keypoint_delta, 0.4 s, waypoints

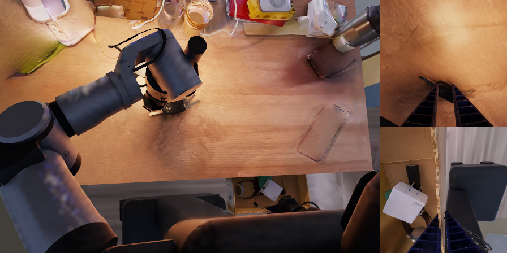R 471 938 -149, -5 99 12, 2 12 -99, 10. L 96 811 186, 2 100 3, 54 -4 84, 26. Camera 862, 21 97 13, 98 -22 0

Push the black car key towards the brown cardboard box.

R500500500500501490500499510 L500533500497500496502499504
